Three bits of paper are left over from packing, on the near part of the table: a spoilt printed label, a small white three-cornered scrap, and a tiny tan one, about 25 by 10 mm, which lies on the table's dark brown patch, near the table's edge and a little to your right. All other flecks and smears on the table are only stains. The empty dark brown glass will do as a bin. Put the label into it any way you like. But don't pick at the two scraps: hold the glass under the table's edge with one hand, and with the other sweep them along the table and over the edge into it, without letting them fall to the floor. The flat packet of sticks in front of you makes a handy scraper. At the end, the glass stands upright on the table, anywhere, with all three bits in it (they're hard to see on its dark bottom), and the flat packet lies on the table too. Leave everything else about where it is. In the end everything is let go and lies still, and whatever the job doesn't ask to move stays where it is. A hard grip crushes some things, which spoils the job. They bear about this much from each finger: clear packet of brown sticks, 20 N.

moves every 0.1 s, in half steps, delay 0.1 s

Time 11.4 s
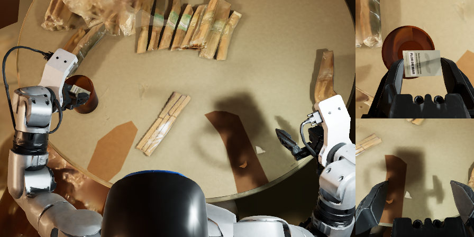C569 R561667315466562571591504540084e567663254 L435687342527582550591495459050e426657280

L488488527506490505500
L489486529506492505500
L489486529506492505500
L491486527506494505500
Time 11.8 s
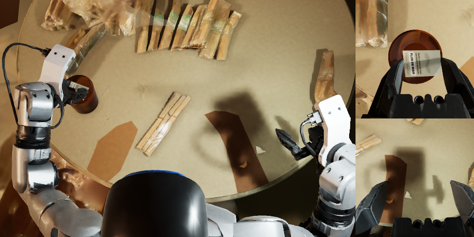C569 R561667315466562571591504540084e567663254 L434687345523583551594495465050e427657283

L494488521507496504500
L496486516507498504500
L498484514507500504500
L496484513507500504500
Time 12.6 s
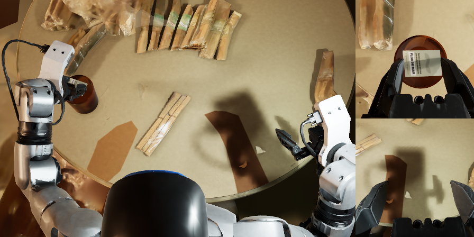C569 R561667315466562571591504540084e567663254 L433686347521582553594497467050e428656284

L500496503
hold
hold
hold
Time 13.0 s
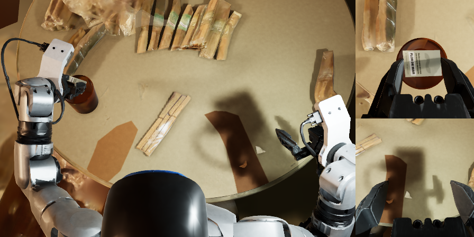C569 R561667315466562571591504540084e567663254 L433685348520582554594498467050e429656284

hold
L500514500
L497528500
L497534500
L496534499
L499522499500500500514
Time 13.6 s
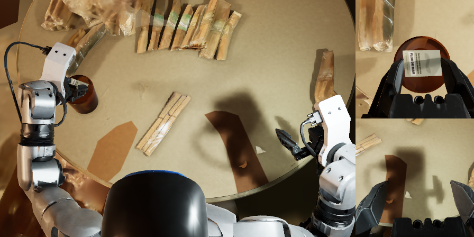C569 R561667315466562571591504540084e567663254 L433689348520581554594498467050e429658284

L497510500499500501508
hold
L499504499
hold
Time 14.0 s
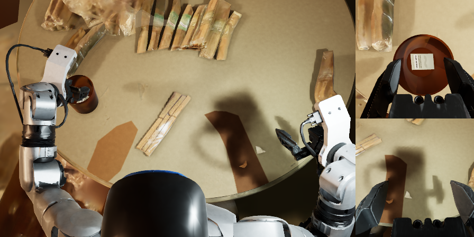C569 R561667315466562571591504540084e567663254 L432691348520582554594499467058e430659283

hold
hold
hold
hold
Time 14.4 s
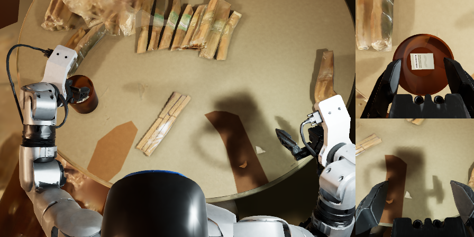C569 R561667315466562571591504540084e567663254 L432691348520582554594499467058e429659283

L493484504504500496495
L488466510507500493495
L471472525517500485482
L461488532522498480483
L467500529521500481491
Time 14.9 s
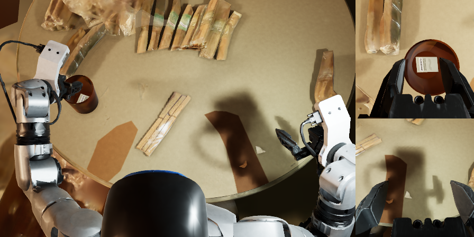C569 R561667315466562571591504540084e567663254 L429688351523578559594497467042e429657284

L479512519512500487500
L493520510507500493500
L499524504
L502516504
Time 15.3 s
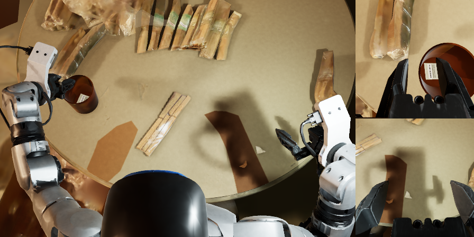C569 R561667315466562571591504540084e567663254 L425691354527572564594493468037e429657284

L501514501
L503516500
L503516500
L503518500
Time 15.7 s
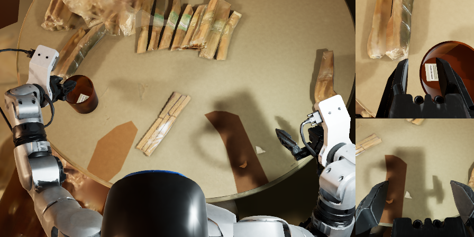C569 R561667315466562571591504540084e567663254 L425694354527572564594493468037e430658284

L501518501
L500516500
L500510500500500500491
L501502501500502500491
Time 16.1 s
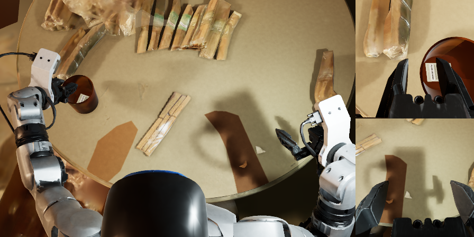C569 R561667315466562571591504540084e567663254 L425697354528572564594492468035e430659284

L503500500500500500482
L501500499500500500482
L503498500500502500485
L503500500501500499489
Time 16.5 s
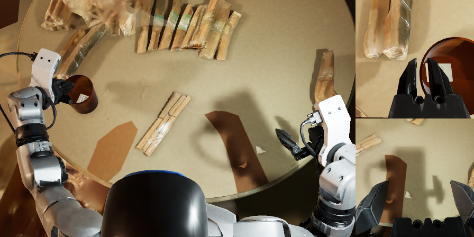C569 R561667315466562571591504540084e567663254 L425697354528572564594493467013e430659284

L500500500500500500491
L500500500500500500495
L501502499499500499495
L501500499500500500495
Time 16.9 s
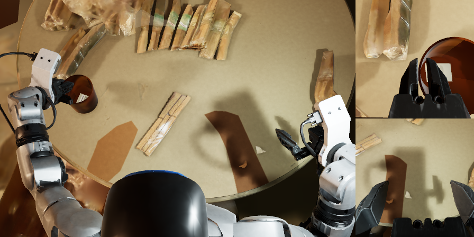C569 R561667315466562571591504540084e567663254 L425697354528572564594493467011e430659284

hold
hold
hold
hold
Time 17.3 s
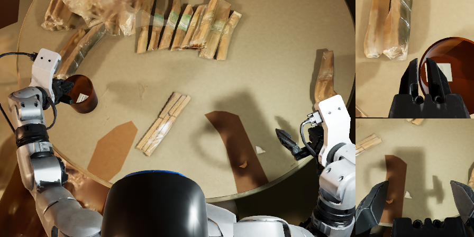C569 R561667315466562571591504540084e567663254 L425697354527572564594493468011e430659284

L503472500
L506442500
L535442500501508499490
L564454502504516498490
L584468505504522498490
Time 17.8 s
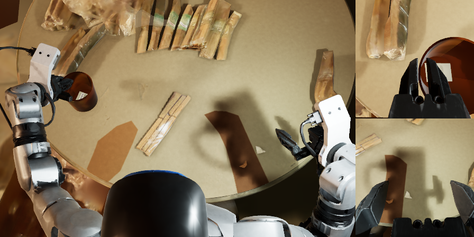C569 R561667315466562571591504540084e567663254 L428691353528573563594493466011e430658284

L588480503503522500490
L588486503501520499490
L588486503503520500490
L558490503503514500490
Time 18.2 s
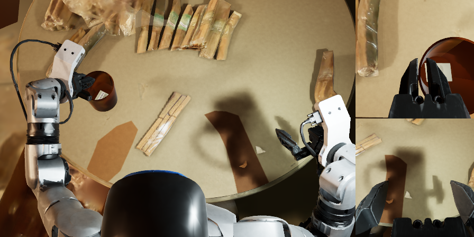C569 R561667315466562571591504540084e567663254 L443689353537573558589492455011e432660285

L558486503506514500490
L568486504506516500490
L586486502504520498490
L560488504504514501490
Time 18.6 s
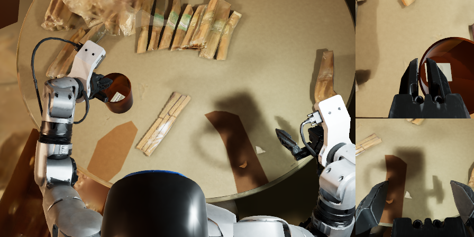C569 R561667315466562571591504540084e567663254 L455689352542573554584491446011e435662286

L558488503506514500490
L568488501506516500490
L586486499506520500490
L558486503504514501490
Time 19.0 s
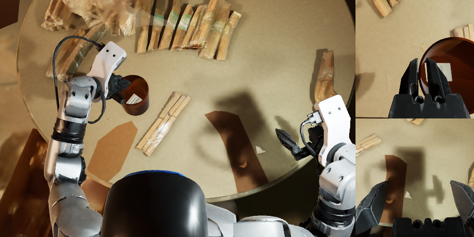C569 R561667315466562571591504540084e567663254 L467689351548572550578491438011e439663288

L557488498504514501490
L566488497504516501490
L583488493506518500490
L555488500506512500490
